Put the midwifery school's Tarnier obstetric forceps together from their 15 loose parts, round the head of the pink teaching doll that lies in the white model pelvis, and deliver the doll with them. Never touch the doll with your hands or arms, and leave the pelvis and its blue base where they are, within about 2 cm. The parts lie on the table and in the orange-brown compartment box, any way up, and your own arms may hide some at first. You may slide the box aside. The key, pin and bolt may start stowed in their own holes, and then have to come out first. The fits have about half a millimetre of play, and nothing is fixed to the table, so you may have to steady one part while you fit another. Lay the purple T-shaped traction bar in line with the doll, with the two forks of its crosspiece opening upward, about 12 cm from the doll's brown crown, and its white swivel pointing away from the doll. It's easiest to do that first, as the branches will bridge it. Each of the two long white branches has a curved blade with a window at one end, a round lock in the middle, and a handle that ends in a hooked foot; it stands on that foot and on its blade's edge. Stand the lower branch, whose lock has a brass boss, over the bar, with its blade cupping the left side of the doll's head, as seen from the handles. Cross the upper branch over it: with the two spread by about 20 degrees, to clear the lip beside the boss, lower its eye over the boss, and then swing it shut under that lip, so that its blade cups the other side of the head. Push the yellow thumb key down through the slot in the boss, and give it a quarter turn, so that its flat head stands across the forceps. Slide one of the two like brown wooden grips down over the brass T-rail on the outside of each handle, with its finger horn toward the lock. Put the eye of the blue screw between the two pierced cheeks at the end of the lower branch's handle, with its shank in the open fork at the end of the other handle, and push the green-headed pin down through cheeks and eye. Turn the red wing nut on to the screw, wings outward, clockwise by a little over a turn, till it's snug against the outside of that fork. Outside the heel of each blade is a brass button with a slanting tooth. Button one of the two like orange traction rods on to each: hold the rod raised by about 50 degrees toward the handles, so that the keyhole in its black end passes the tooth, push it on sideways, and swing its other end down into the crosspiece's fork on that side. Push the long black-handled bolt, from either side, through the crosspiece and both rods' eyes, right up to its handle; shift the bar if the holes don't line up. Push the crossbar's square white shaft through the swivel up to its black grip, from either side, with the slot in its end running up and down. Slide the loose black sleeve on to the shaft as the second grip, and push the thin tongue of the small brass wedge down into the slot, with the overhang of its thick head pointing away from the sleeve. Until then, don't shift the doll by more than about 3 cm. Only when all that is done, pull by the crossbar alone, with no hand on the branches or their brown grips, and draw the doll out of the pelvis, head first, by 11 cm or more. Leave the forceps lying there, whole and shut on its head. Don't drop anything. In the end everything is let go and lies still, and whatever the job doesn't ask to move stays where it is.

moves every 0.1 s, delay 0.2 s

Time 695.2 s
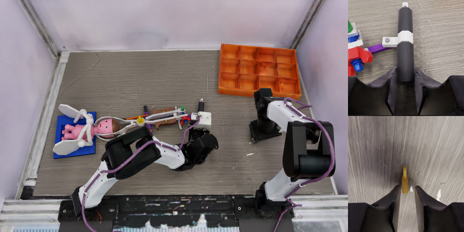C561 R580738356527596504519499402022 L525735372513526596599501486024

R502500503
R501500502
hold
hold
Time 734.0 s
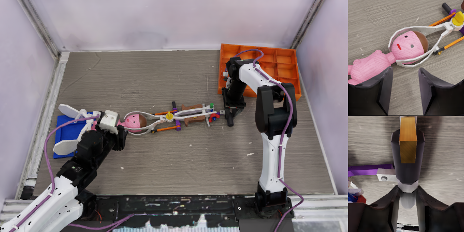C561 R555739382491599494600509502024 L453709355531533589594501467037

R539496503502499490490
R536496502502499490490
R533497502502499490490
R530497502502499490490
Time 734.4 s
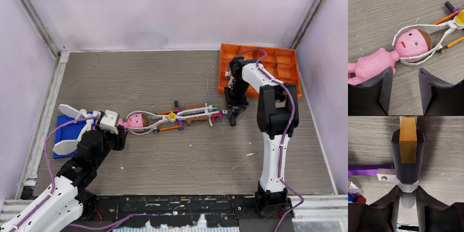C561 R558739382491599494600509502024 L453709355531533589594501467037

R529497502502499490490
R529496502502500490490
R529497502502500490490
R528496502502500490490
R529496502502500490490
R529496502502500490490
R524497501502500490490
R520497501502500490490
R517497501502500490490
R517497501502500490490
R515497501502499490490
R512497501502499490490
R509498501502499490490
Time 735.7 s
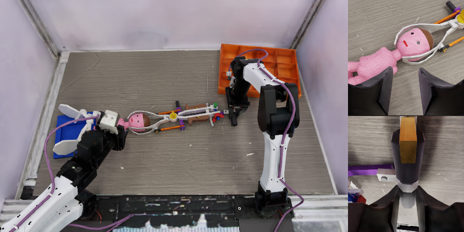C561 R558739382491599494600509502024 L453709355531533589594501467037

R506498501502500491490
R508498501502500492490
R508497501502500493490
R508498501502499494490
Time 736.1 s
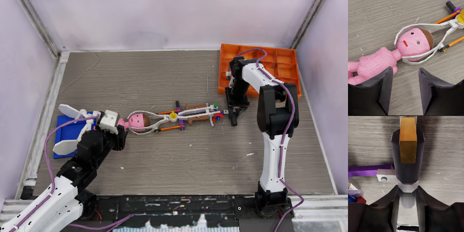C561 R558739382494600495600506502024 L453709355531533589594501467037

R508498501502499494490
R509498500502499494490
R509498500501499494490
R509498500501499494490
R509498500501499494490
R508498500502499494490
R508498501502499494517
R508498501502499494517
R509498500501499494516
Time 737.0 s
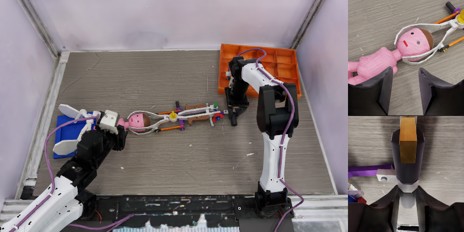C561 R558739382495600495600506502024 L453709355531533589594501467037

R506496501501499496500
R503496501
R501496500
R500496500
